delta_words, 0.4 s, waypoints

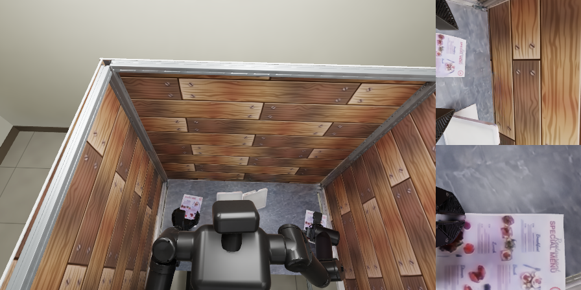R 591 1612 274, 5 99 16, 95 0 -30, 9. L -160 1360 364, 16 61 77, 98 -2 -18, 103. Camera 1630, 1 86 51, 100 -1 0

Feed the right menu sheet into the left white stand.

R left 32 up 4 near 29 ccw 5 close 9
